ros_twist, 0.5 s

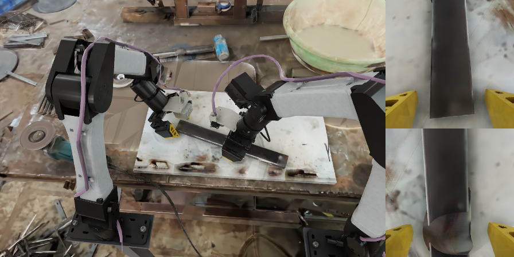R 259 -13 37, 11 32 -94, 94 -33 0, 78. L 313 149 32, -20 -58 -79, -95 32 0, 69. Camera -163 18 703, 57 11 -82, 10 -99 -7

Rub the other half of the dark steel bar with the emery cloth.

right_twist: {linear: {x: 0.000, y: 0.000, z: 0.000}, angular: {x: 0.00, y: 0.00, z: 0.00}}
right_gripper: {position: 0.036}
left_twist: {linear: {x: -0.001, y: 0.000, z: 0.001}, angular: {x: -0.01, y: 0.00, z: 0.01}}
left_gripper: {position: 0.028}
